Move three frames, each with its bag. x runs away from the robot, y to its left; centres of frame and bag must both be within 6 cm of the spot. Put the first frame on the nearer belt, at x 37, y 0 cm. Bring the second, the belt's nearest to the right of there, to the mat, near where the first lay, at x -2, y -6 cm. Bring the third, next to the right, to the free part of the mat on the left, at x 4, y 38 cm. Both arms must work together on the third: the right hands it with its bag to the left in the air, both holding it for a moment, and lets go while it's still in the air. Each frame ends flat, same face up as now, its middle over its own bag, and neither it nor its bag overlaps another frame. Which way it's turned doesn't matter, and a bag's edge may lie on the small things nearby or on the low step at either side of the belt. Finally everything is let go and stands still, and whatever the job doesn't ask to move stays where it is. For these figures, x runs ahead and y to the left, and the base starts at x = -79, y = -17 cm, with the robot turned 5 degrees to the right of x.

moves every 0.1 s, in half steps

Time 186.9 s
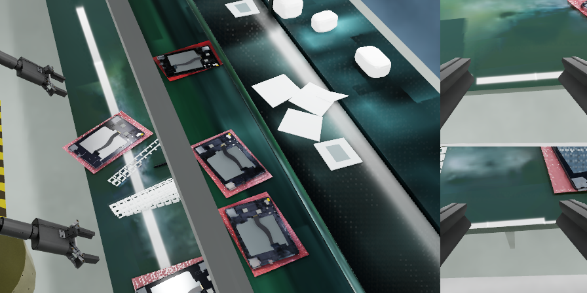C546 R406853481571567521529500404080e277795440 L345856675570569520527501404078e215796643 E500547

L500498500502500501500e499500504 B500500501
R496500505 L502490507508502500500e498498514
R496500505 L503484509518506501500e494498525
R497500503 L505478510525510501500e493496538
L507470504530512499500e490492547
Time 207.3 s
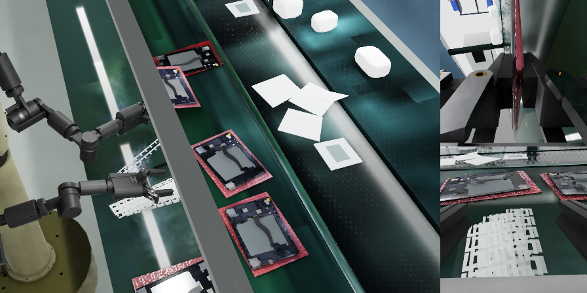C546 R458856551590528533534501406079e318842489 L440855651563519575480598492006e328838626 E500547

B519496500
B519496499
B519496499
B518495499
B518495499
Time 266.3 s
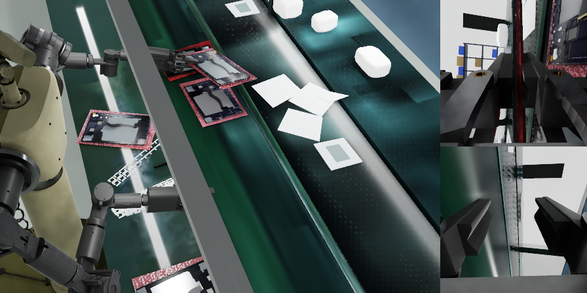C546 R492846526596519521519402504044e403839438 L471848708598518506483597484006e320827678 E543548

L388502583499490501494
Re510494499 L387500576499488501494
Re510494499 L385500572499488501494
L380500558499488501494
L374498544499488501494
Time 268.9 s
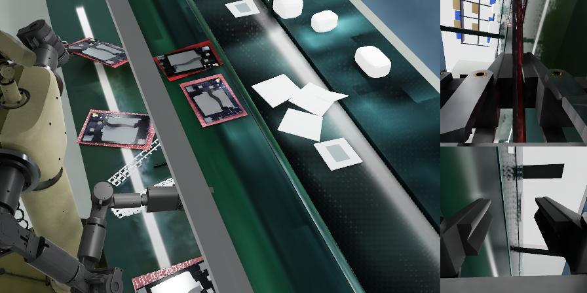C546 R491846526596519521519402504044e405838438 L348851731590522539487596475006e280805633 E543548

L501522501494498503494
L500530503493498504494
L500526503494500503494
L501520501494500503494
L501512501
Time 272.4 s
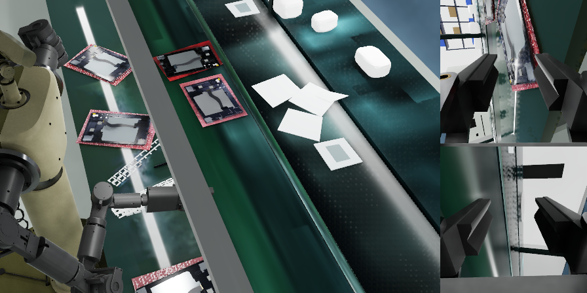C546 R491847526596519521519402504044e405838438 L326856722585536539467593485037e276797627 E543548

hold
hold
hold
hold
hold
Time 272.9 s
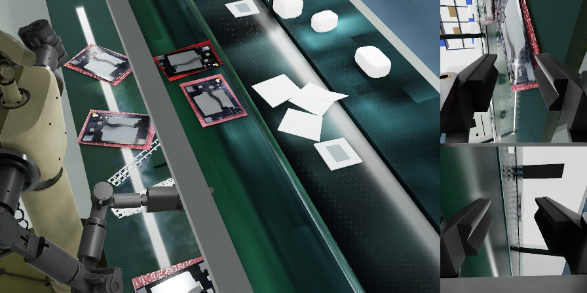C546 R491847526596519521519402504044e405838438 L326856722585536539467593485037e276797627 E543548

done
